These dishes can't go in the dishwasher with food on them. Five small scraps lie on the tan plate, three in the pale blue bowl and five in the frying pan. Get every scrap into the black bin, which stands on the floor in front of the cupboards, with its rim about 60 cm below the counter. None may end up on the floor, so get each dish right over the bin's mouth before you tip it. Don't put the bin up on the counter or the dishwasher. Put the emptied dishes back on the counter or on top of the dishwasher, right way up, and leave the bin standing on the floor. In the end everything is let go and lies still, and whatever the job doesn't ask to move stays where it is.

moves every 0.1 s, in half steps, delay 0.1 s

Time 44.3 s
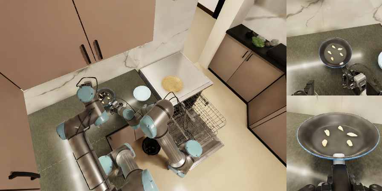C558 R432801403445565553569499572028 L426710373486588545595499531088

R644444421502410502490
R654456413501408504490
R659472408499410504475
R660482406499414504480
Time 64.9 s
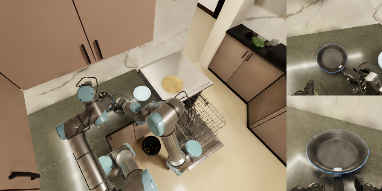C558 R438792401435566538550500586053 L426710373486588545595499531088

hold
hold
hold
hold
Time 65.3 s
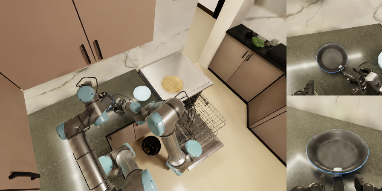C558 R438792401435566538550500586053 L426710373486588545595499531088

done
